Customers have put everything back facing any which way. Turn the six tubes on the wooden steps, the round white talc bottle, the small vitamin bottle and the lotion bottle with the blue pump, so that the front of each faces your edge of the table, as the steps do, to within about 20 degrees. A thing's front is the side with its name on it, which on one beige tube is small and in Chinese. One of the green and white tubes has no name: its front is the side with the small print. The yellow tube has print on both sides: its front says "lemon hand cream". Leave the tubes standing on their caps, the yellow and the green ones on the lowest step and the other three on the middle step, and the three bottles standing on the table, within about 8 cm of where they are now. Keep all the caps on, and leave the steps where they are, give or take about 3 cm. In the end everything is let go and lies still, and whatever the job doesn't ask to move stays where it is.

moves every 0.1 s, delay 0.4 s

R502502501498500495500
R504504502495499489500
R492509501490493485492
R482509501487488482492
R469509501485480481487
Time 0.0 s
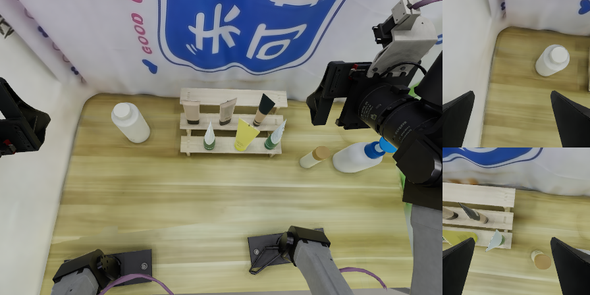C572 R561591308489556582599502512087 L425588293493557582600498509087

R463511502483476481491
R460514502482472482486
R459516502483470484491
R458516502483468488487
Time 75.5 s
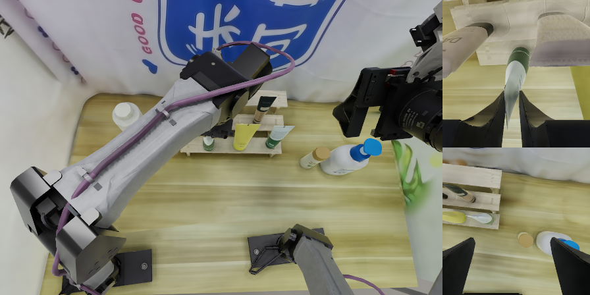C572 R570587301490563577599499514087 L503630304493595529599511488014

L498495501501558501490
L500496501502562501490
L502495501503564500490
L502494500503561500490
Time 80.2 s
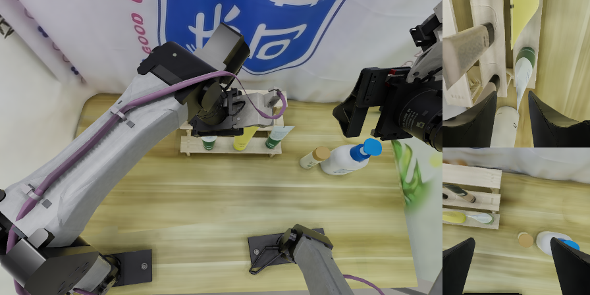C572 R570587301490563577599499514087 L505622306531594514500515401038

L471501526491498515500
L481520523485499516500
L489520514488500511500
L493510510496500505500
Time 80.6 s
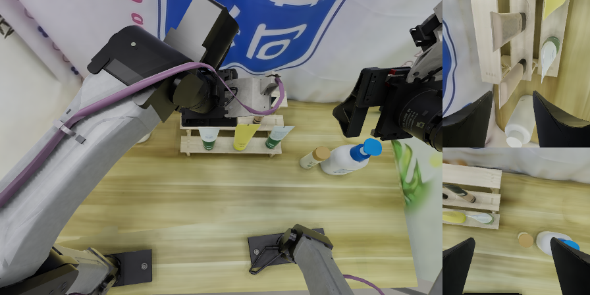C572 R570587301490563577599499514087 L500608311533590530500531405046

L493499504
L493496501
L493496501
L493497501
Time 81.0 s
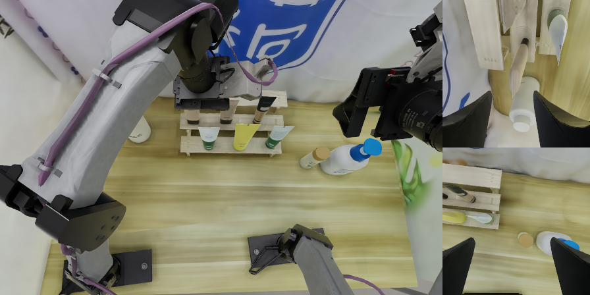C572 R570587301490563577599499514087 L495612317519597516497517402047

L493497500
L495498500
L497498498
L499498498
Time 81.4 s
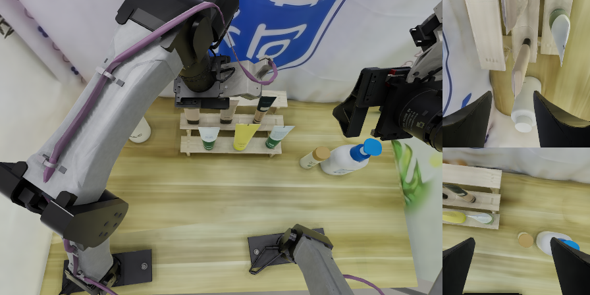C572 R570587301490563577599499514087 L495612318519597517496518402047

L499498499
L499498499
L499498499
L500498499
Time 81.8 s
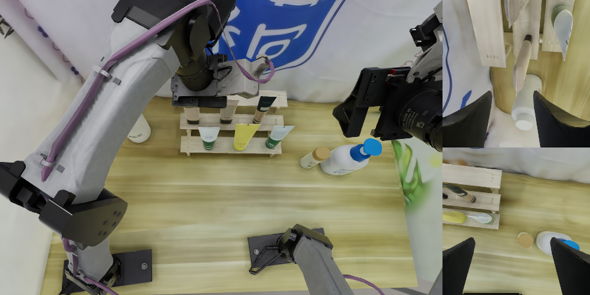C572 R570587301490563577599499514087 L494612318518597517497518402047

L500498499
L500498499
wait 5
L499511499496500501500
L498521497493500503500
L499533497489501504494
L500544497485501505494
L503547501485501505492
L505547504486501505500
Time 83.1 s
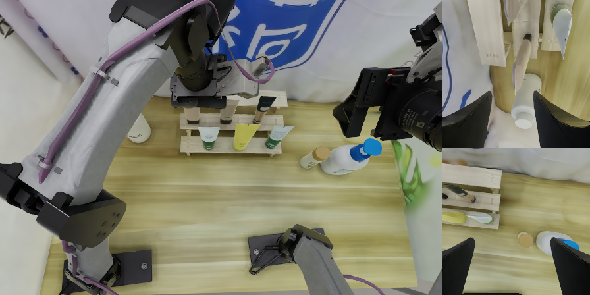C572 R570587301490563577599499514087 L493611317518597517497518402047

L504540504489501505500
L502532503492500504500
L502522503494500502494
L501518502495500502494
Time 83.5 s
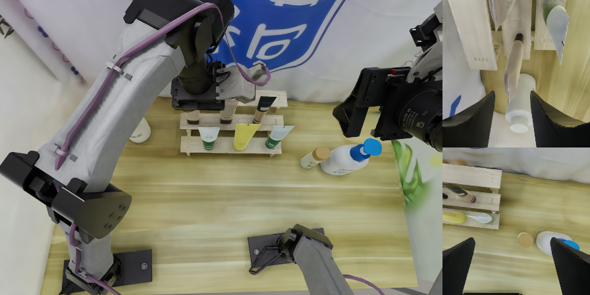C572 R570587301490563577599499514087 L492619317514599508496509400038

L502517502496500502500
L502516503497500501500
L502516503497500501500
L502516501496500502500
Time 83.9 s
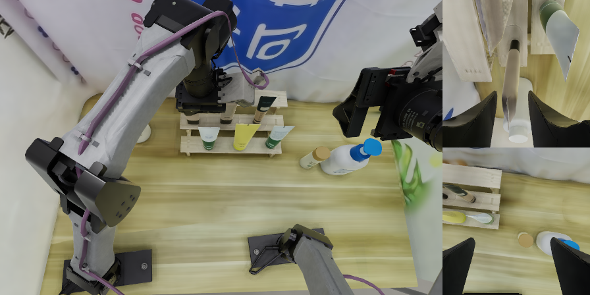C572 R570587301490563577599499514087 L493624317511599503496503400033

L502515501496500501494
L501511501497500501494
L501503501
hold
L501499501
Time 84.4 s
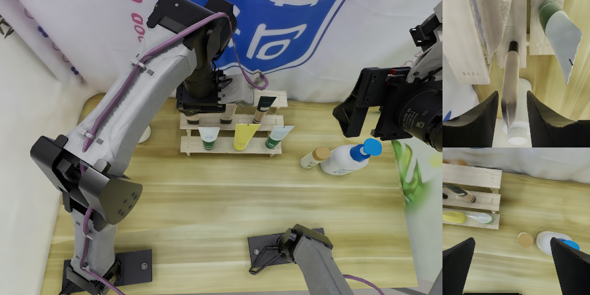C572 R570587301490563577599499514087 L493626317509600501496501400030

hold
L501499500500500499473
L501499500500500499473
L501499500500501500486
L501499500500501500487
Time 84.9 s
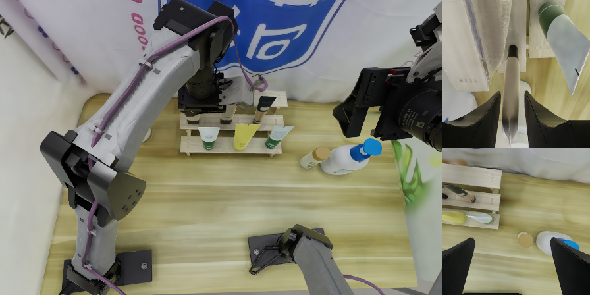C572 R570587301490563577599499514087 L493629317508600499496499400026

L501499501501500500488
L500500500500500500488
L500494500501499500490
L500489501502497500490
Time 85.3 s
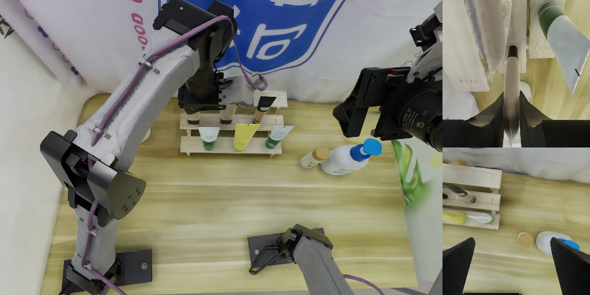C572 R570587301490563577599499514087 L493628318509600499496499400012

L497485499504490500490
L494485496506484500490
L494487490509476499490
L495485485513470497490
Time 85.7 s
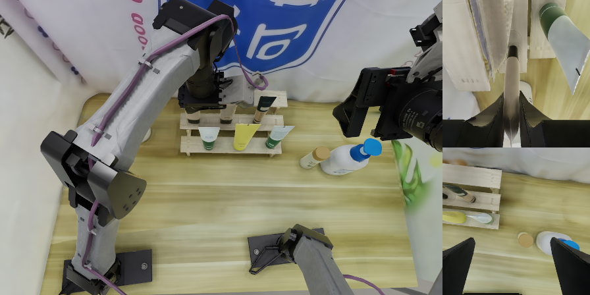C572 R570587301490563577599499514087 L493628318509600500496500400012

L492482481518460493490
L491483478520453489490
L489488475520445481490
L488493475520440475490
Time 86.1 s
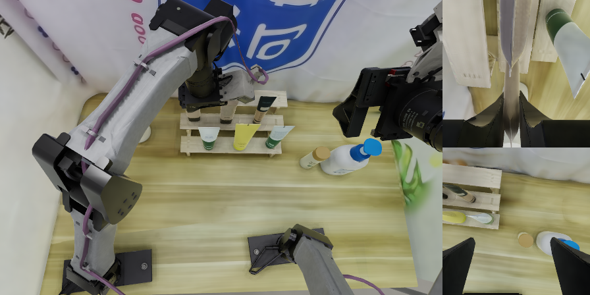C572 R570587301490563577599499514087 L493627318511599506510505401012

L488496476516438468490
L489498477513438463490
L488500483507438459490
L487501487502439457490
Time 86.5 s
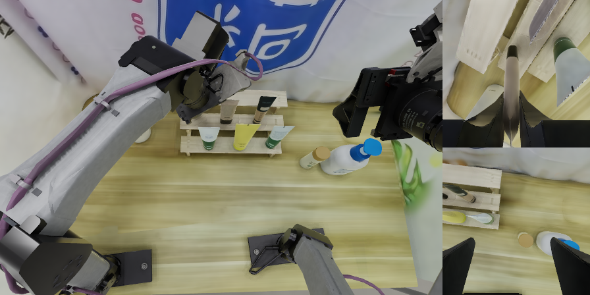C572 R570587301490563577599499514087 L493624315519591536552522418012

L489501492495440457490
L491500494491441457490
L495496504485440458490
L499493510481440459490
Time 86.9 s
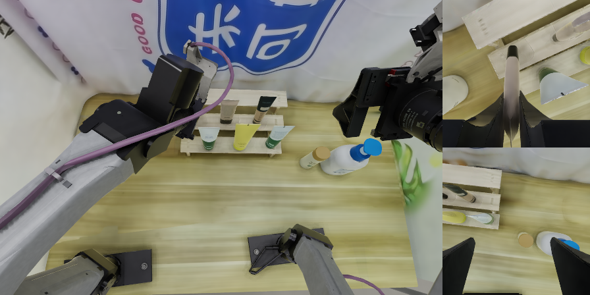C572 R570587301490563577599499514087 L491624310523576561593502463012

L500489517477439464490
L504486523476438468490
L503488523474440476490
L503490524474442483490
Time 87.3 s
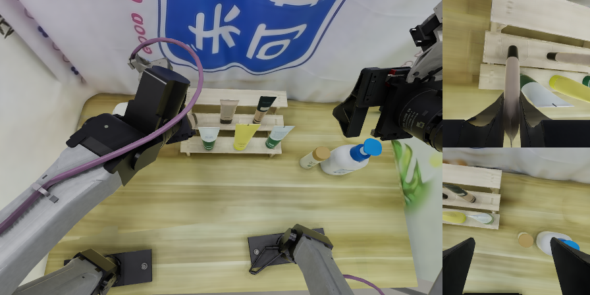C572 R570587301490563577599499514087 L489626308516578561591465520012

L503493524477448490490
L503496524480454495490
L502497520485463498490
L501499517488471500490
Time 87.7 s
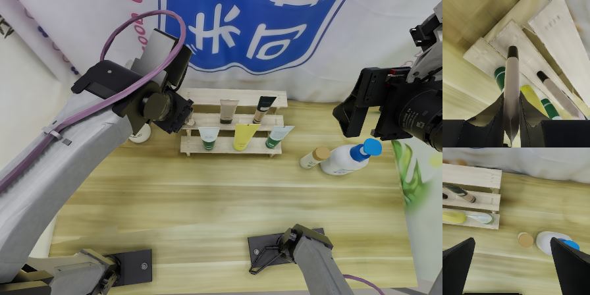C572 R570587301490563577599499514087 L488625311504593537553467578012

L500501513493479501490
L500503511496486501490
L498509506498491502490
L497513503498494502490
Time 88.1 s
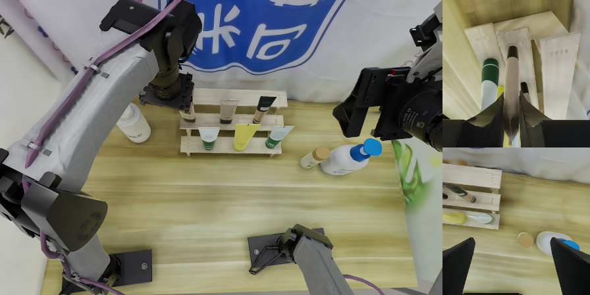C572 R570587301490563577599499514087 L489624316495599510515491599012

L497510501499496502490
L496509499498498502490
L496508498498498503490
L495508498498498503490
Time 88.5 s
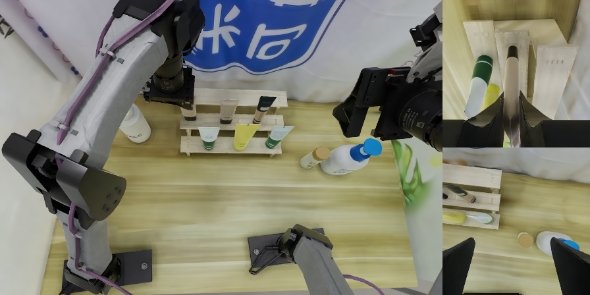C572 R570587301490563577599499514087 L489626319494600503503498600012

L496508499498498503490
L496507499499498502490
L496507500499498502490
L496506498499498502490
L496503499
L497501500
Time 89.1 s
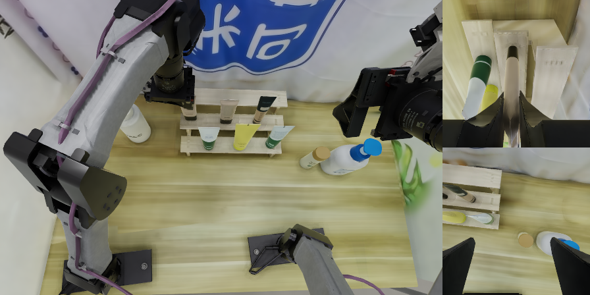C572 R570587301490563577599499514087 L490626319494600502502498600012

L497498501
L498498501
L499498501
L499498500
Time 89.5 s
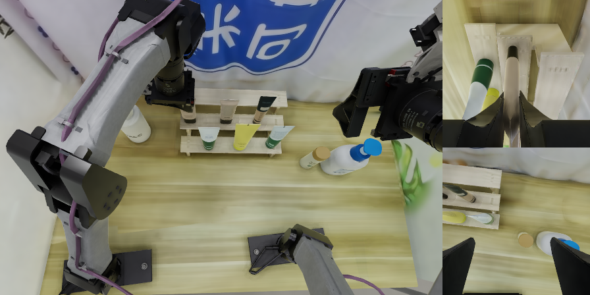C572 R570587301490563577599499514087 L489628319493600500500500600012

L500497499
L500497499
L500497499
L500497499
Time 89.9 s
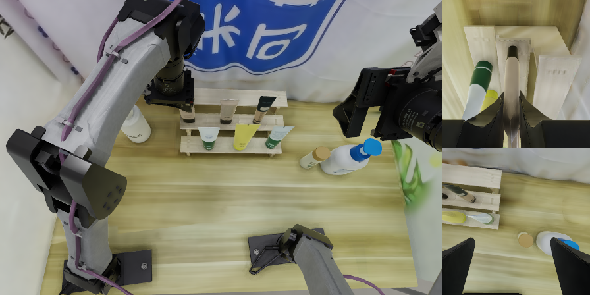C572 R570587301490563577599499514087 L489629319492600501500499600012

L500497499
L500497500500501500524
L500497500500501500524
L501497501501501500520
L501497501
L501497501
L501497501
L501497501
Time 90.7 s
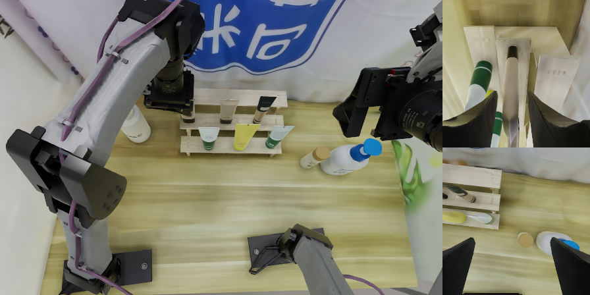C572 R570587301490563577599499514087 L488629319492600501500499600035

L501483500505501497500
L500469498509502495500
L499455496513506494509
L497451494515510494509
L489459492515516498510
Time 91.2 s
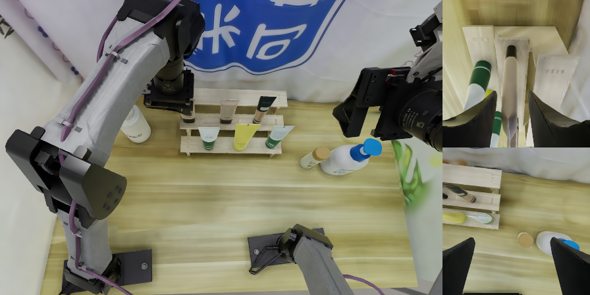C572 R570587301490563577599499514087 L488628319492600501500498600035

L481468489513521503506
L470483482510527509508
L464492479509533513505
L455496474509537518508
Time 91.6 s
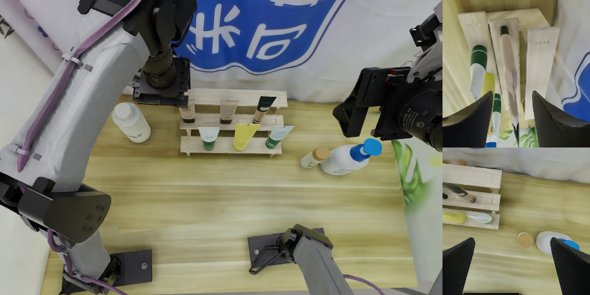C572 R570587301490563577599499514087 L488613318499598518505482598045

L450494471511541521506
L448492469512542523509
L447491468512543525506
L449493468511543527510
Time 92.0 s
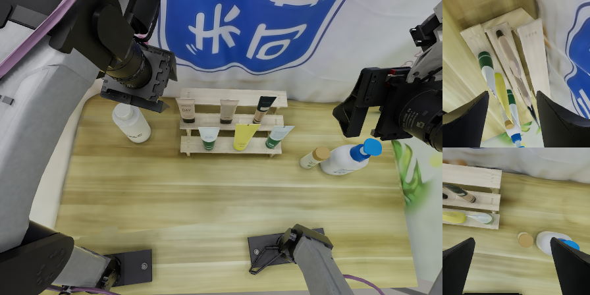C572 R570587301490563577599499514087 L479603314501594534530467590055

L452495469511543529507
L455495470510542530509
L458494472510541530506
L460494475510535529509
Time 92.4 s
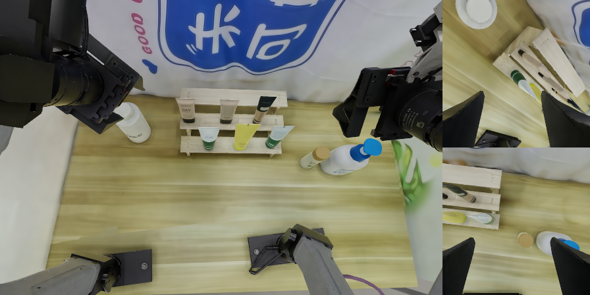C572 R570587301490563577599499514087 L462596305499585552566462565066

L462495477510530527506
L468499482507523522506
L474501486504517518500
L484510496500512511500
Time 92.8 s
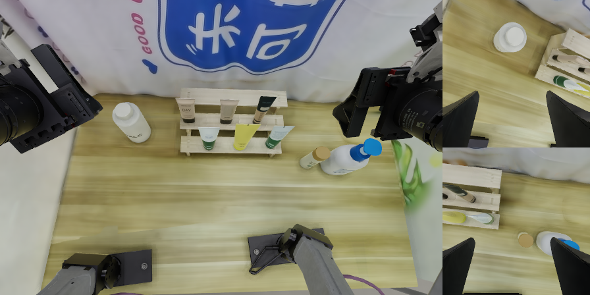C572 R570587301490563577599499514087 L445589294495573568592476533077

L489516504496508506500
L496518507495506502500
L500515507496505500500
L503514507496505498500
